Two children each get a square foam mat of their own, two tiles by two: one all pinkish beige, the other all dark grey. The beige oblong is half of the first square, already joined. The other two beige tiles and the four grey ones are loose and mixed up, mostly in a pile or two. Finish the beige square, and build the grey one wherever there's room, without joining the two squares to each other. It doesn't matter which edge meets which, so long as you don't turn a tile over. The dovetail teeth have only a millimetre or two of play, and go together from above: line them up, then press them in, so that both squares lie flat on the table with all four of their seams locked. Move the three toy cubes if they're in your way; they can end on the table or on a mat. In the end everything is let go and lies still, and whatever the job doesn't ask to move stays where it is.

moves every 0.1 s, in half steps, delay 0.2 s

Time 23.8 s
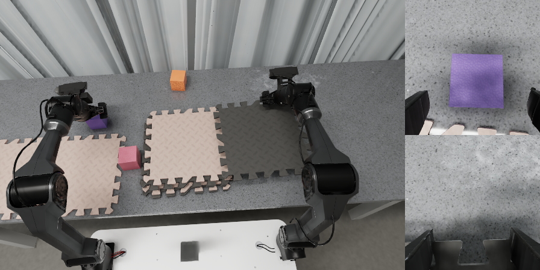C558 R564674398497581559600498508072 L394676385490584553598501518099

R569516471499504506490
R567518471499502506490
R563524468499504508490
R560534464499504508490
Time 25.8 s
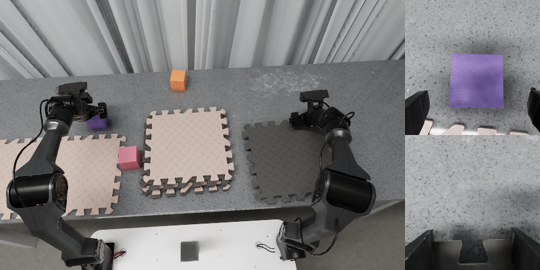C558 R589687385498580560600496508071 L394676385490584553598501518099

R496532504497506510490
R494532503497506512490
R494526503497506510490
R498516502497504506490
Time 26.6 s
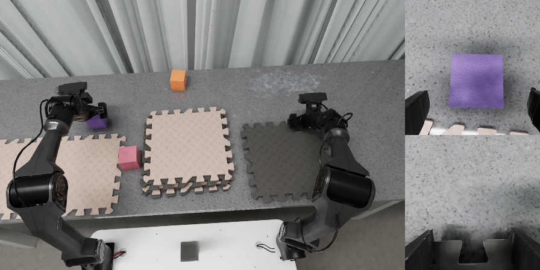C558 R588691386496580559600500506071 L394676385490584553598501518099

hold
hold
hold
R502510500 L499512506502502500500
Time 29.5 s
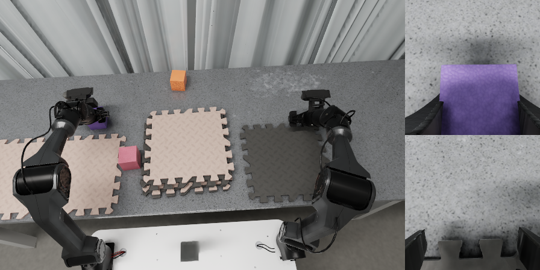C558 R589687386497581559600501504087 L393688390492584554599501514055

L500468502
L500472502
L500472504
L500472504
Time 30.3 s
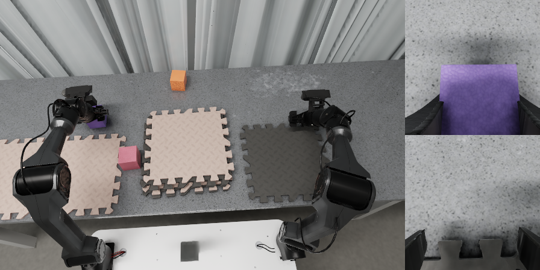C558 R589687386497581559600501504087 L393685391492584554599501514055

L500496500
hold
hold
hold
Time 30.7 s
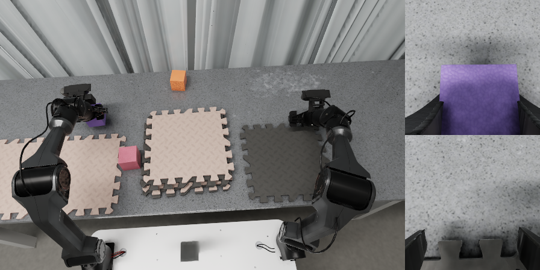C558 R589687386497581559600501504087 L393684391492583555599501514055

L495498487
L490494475500496500500
L483490450500494500500
L479490434498492500500
L478494423498488498500
L478496421498488498500
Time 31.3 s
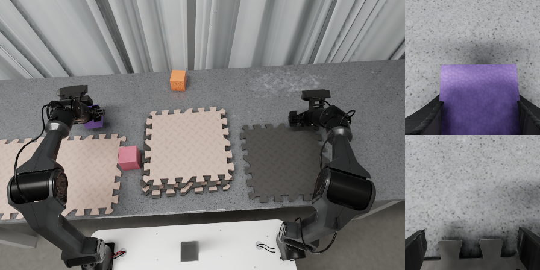C558 R589687386497581559600501504087 L391681386491583556599501516055

L480502420498488498500
L480506420498488500500
L482510420498488500500
L484514422498488500500
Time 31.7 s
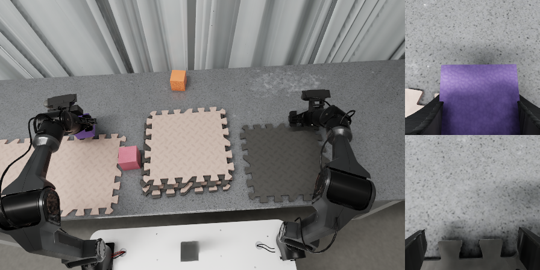C558 R589687386497581559600501504087 L387677371487582555597500523055

L484516422496488500500
L486520422496488500500
L488522422496488500500
L490526419494488499500
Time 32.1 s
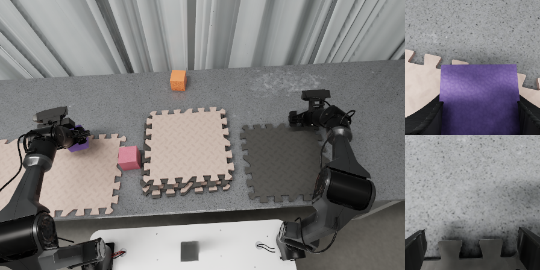C558 R589687386497581559600501504087 L386676359485582555596499528055

L492530419492488499500
L494532419492486499500
L498538417490486499500
L500542418488486499500
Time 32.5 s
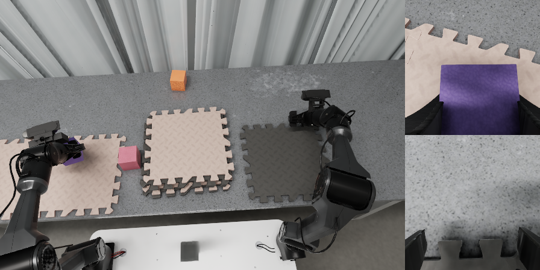C558 R589687386497581559600501504087 L385675345481580556594499534055

L502544424488488499500
L500544436488490497500
L501544448486492497500
L499540468486494497500
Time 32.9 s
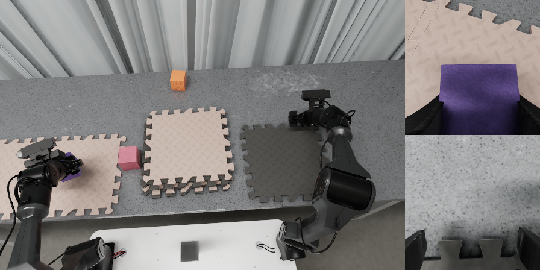C558 R589687386497581559600501504087 L385676332476580556591498541055

L501540474486496497500
L498540476486496499500
L498542476486496499500
L498542478486496499500
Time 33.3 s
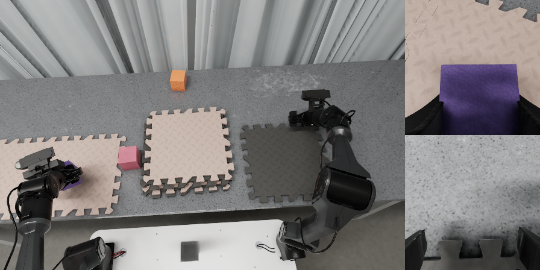C558 R589687386497581559600501504087 L386677326475579555590498544055

L498540482486496497500
L500538484484496496500
L498538484484498496500
L498538484484498496500
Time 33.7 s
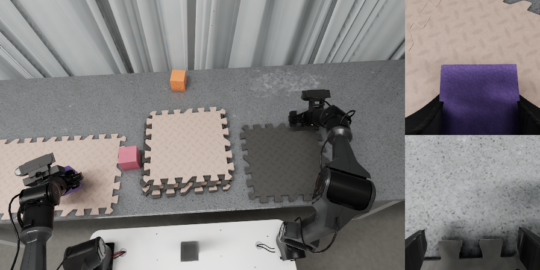C558 R589687386497581559600501504087 L387679323474579555589498545055

L497538490484500498500
L498536496484500498500
L498534498484500498500
L496532500486500499500
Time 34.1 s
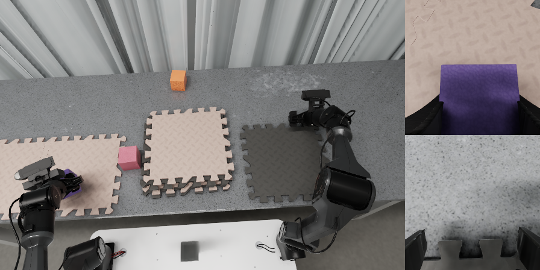C558 R589687386497581559600501504087 L387679320473579555588498547055

L496532500486500497500
L498534500484500496500
L498528502486502499500
L498520502490500499500
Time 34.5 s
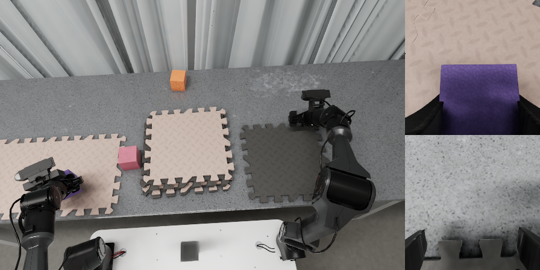C558 R589687386497581559600501504087 L387680320473580554588498547055

L498512500
L500506500
hold
hold
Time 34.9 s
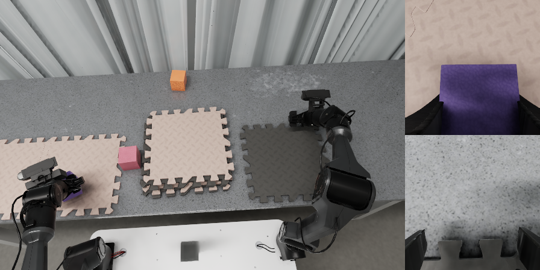C558 R589687386497581559600501504087 L386683320473582550588500547055

hold
hold
L500506502
L500514502
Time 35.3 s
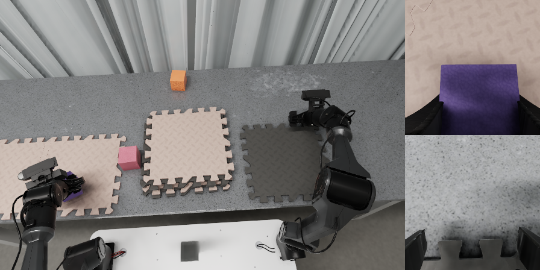C558 R589687386497581559600501504087 L387683320473583550588500547055

L500522502
L500524502
L500518502
L500512502
L500510500500500498540
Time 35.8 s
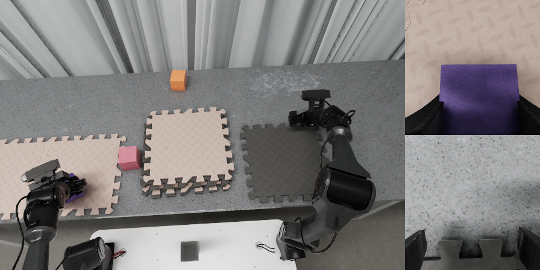C558 R589687386497581559600501504087 L387686320473583550588500547055

L500508500500500498540
L500506500500500498533
L502502500500500498514
hold
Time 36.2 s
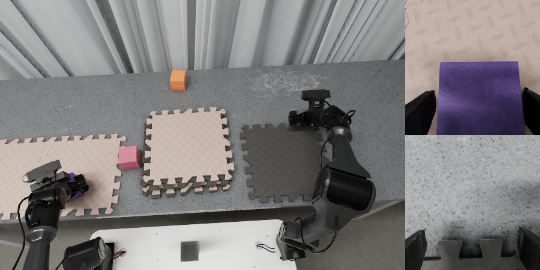C558 R589687386497581559600501504087 L386687320473582550588500547095

hold
hold
hold
L500486500
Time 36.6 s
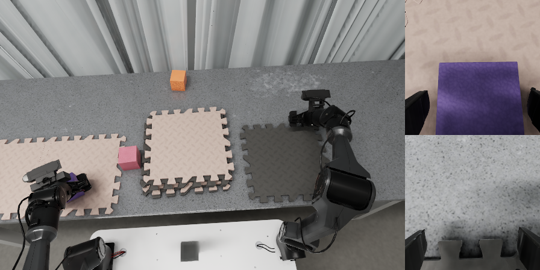C558 R589687386497581559600501504087 L387688320474582550588500547099

L500472500
L500450500
L500434500
L504426502
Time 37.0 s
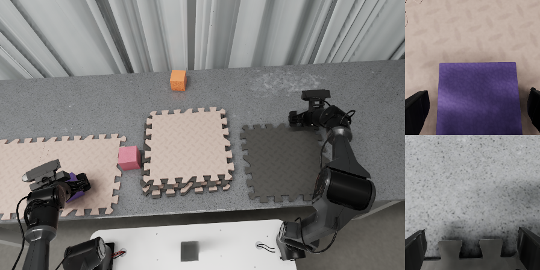C558 R589687386497581559600501504087 L387686320474583550588500547099

L510426505500502500500
L530440517502506500500
L549456529502510500500
L563470536502510500500
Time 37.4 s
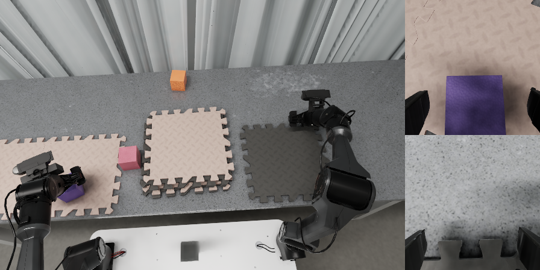C558 R589687386497581559600501504087 L388675321475583550589499546099

L565478537502508502500
L567482533502508504500
L567484529502508504500
L568488523502508504495
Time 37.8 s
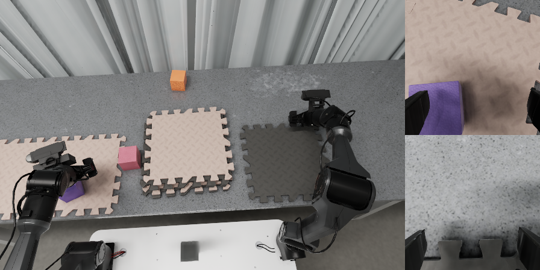C558 R589687386497581559600501504087 L399672327480583553592498538099

L568488519504508504495
L569490513504506504495
L569490511503506506500
L568492505503506506500
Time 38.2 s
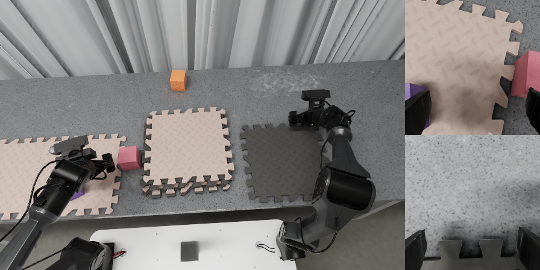C558 R589687386497581559600501504087 L412672332485583554595497531095

L566492503503506506500
L563492496505506507500
L563490492505506509500
L561490488505506509500
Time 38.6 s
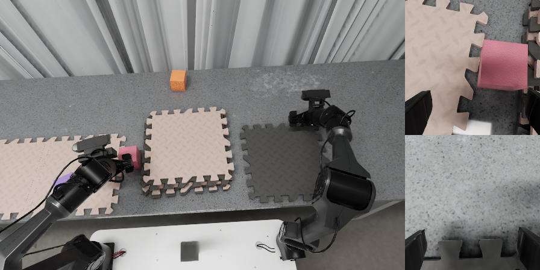C558 R589687386497581559600501504087 L429673333489583555597497524093

L560492486507504509500
L556492482507504509495
L554494479507504509495
L551494475507504509500
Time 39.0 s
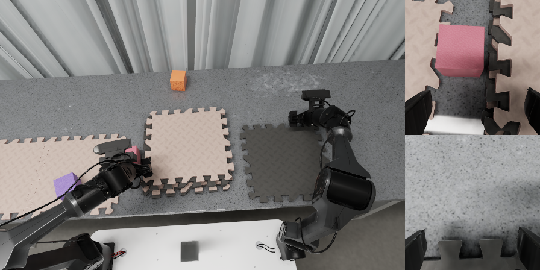C558 R589687386497581559600501504087 L441675330493583555598497518092

L549494473509504509500
L524488484509500507500
L516488485509498507500
L512488485511498507500
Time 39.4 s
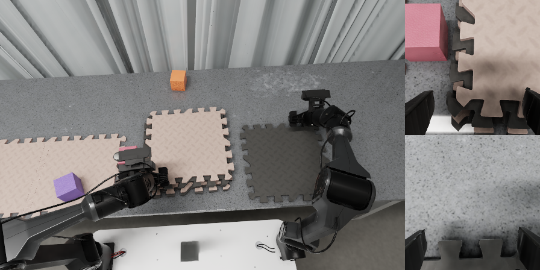C558 R589687386497581559600501504087 L455678325497583555599497510089

L516488483511500509500
L503484492511498509500
L496482496511496509500
L492482497511496509500
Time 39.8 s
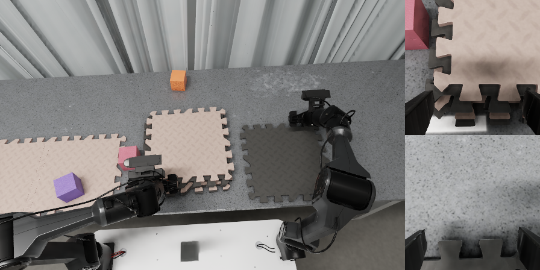C558 R589687386497581559600501504087 L460680321499583556600496508089

L492482497511496507500
L490480499511496507500
L488478499511496507500
L488478501511496507500
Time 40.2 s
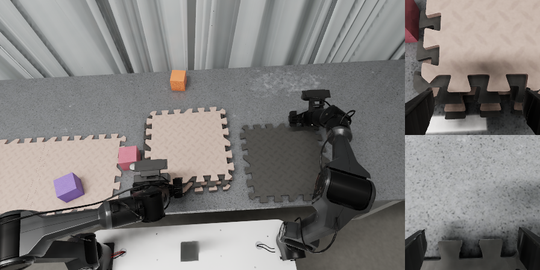C558 R589687386497581559600501504087 L464681319499583556600497507089

L488478501511496507500
L486478503511494509500
L481476506511494509500
L477474510511494509500
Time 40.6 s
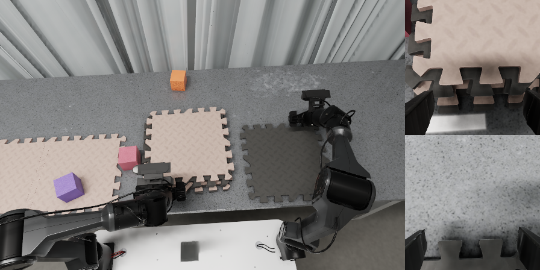C558 R589687386497581559600501504087 L466682317500583555600496505089

L473474511511494507500
L473474511511494507500
L473474511511494507500
L473474511511494507500
L475476510509494507500
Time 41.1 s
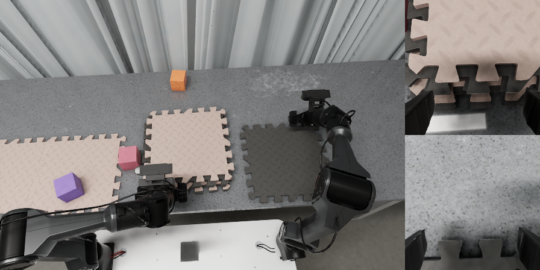C558 R589687386497581559600501504087 L467682317500583556600497505089

L481482506508494505500
L488488503504496502500
L494494501
hold
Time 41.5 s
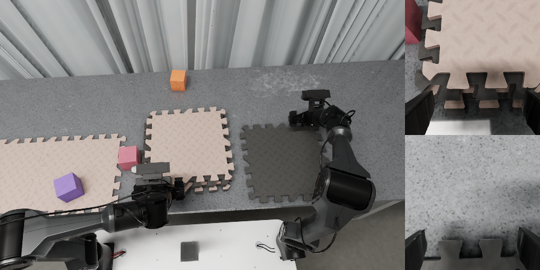C558 R589687386497581559600501504087 L464679318496581559600500507089

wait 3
L501510510
L502518520
L504526524
L506532523
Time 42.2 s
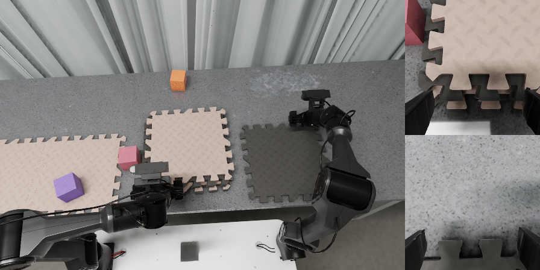C558 R589687386497581559600501504087 L463679319496580559600499509089

L504536517
L503534514
L501526510
L499526506
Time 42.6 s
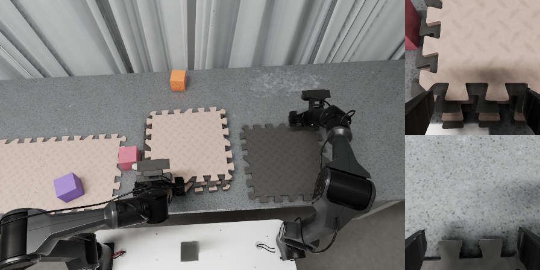C558 R589687386497581559600501504087 L464682322496580560600499508089

L500528502
L500532500
L500530500
L500524500
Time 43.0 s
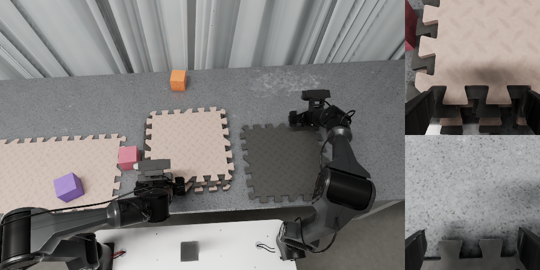C558 R589687386497581559600501504087 L464684323496580560600499508089

L500518500
L500514500
L498514500
L498512500
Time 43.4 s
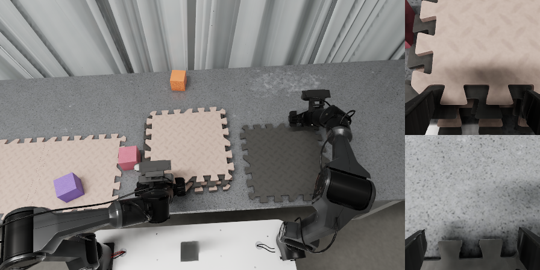C558 R589687386497581559600501504087 L464686323496580560600499508089

L498508500
hold
hold
hold
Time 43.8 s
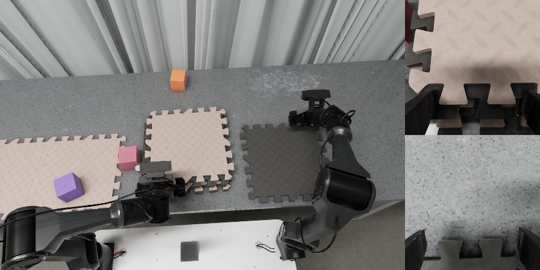C558 R589687386497581559600501504087 L464687323496580559600499508089

L500500500500500500472
L500500500500500502472
L500500500500502500484
L500500500500502500489
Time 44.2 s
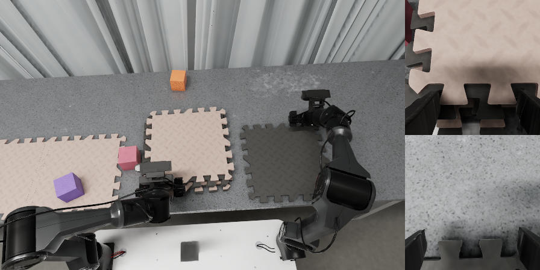C558 R589687386497581559600501504087 L464687323496580559600499508075

L500500500500500500490
L500498500500500500490
L500490500
L500482500
L500470500
L500458500
L498464498
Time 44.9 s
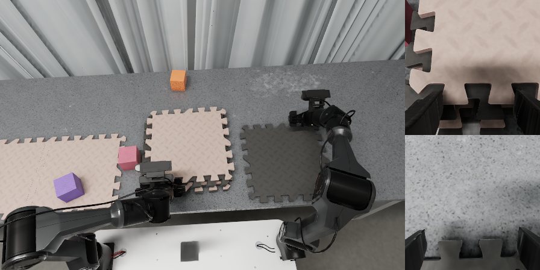C558 R589687386497581559600501504087 L464687323496580559600500507072

L498472498
L498482498
L500484498
L500486498
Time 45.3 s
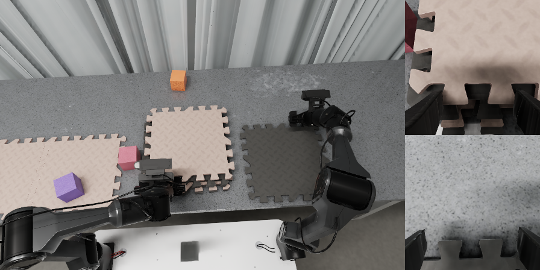C558 R589687386497581559600501504087 L464684323495580559600502506072

L500486498
L500488498
L502492498
L502496500
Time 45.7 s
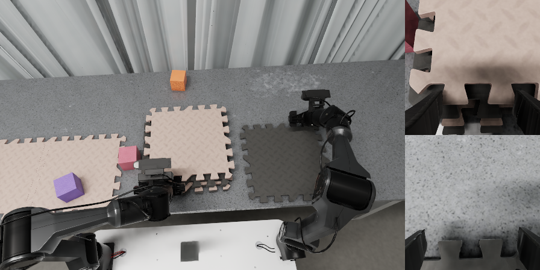C558 R589687386497581559600501504087 L464682323496580559600500507072

hold
hold
hold
L495488506504504500490
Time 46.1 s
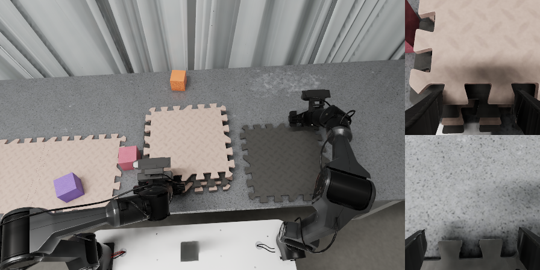C558 R589687386497581559600501504087 L464682323496580559600500508072

L491474511508506501490
L478462520512510501490
L467458527514512503490
L456464534514512503490
L448476535510514505490
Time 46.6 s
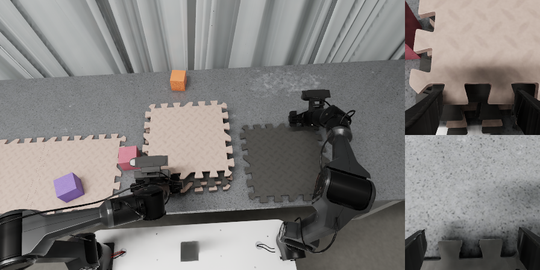C558 R589687386497581559600501504087 L462678324498579562600498505072

L448486535508512505490
L450490535504512502490
L454496534502510500490
L455498532500506500490
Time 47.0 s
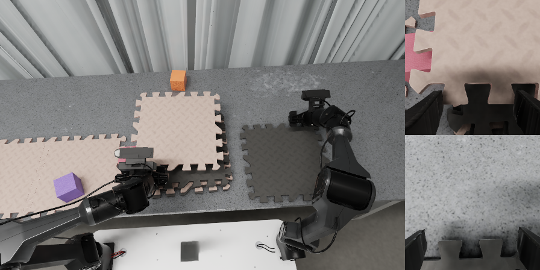C558 R589687386497581559600501504087 L452672330499576565600501501072

L455502530498504500490
L457502532498502500490
L459502532496500498490
L459502532496498498490
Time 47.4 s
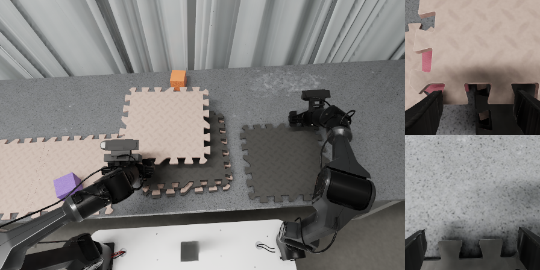C558 R589687386497581559600501504087 L442671334497576564600502502072

L460500534498496496490
L462496536501496494490
L464494539503496492490
L464492541503496492490
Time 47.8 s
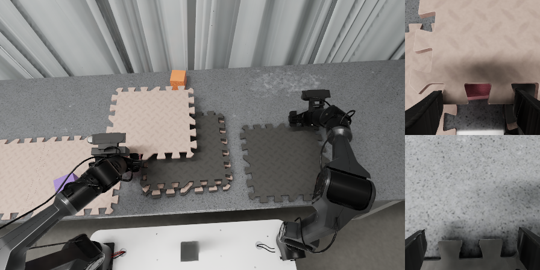C558 R589687386497581559600501504087 L430672338492579560600504508072

L465490545505496492490
L465490547505496492490
L465492549507498493490
L465496551507498493490
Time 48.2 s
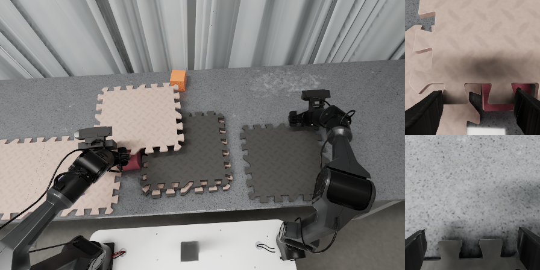C558 R589687386497581559600501504087 L422671341489581558599504514072

L467496553507500493490
L466496557509502493490
L464496557511504493490
L464496559513504493490
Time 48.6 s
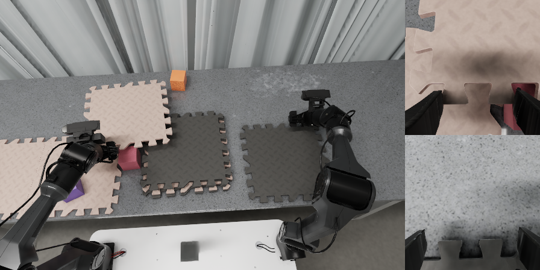C558 R589687386497581559600501504087 L412671345486582556598504518072

L462496559515504493490
L462494560515504493490
L460494560517504494490
L458494560517504494490
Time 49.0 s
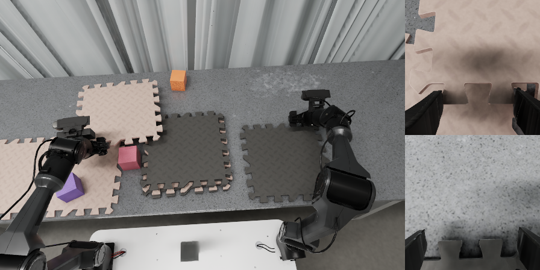C558 R589687386497581559600501504087 L403673349486583554598505518072

L456496560519506494490
L454496562519506494490
L454496562521504494490
L452494561521502494490
